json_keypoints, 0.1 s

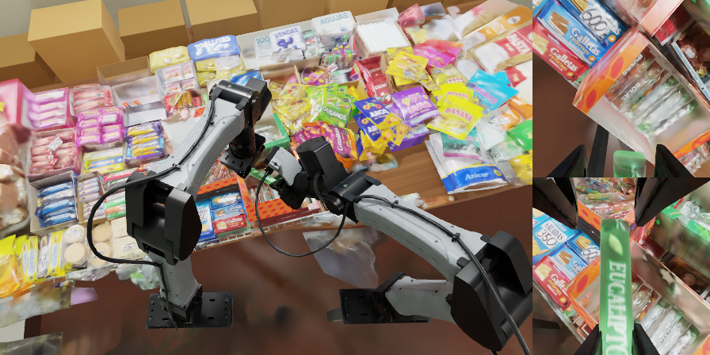R 277 19 248, 38 62 -69, 85 -53 0, 18. L 315 93 260, -3 0 -100, 86 -51 -3, 40. Camera -44 38 922, 45 1 -89, -2 -100 -2
{"right": {"points": [231.6, -54.5, 330.3, 261.3, 29.3, 247.6, 293.3, 9.6, 247.6]}, "left": {"points": [318.6, 92.2, 379.9, 340.9, 77.5, 259.1, 289.0, 108.0, 260.8]}}

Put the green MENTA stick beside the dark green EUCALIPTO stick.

{"right": {"points": [221.1, -125.4, 326.4, 268.2, -47.1, 248.0, 285.0, -57.9, 249.8]}, "left": {"points": [326.8, 171.7, 387.0, 360.0, 161.3, 268.2, 305.2, 186.7, 266.1]}}
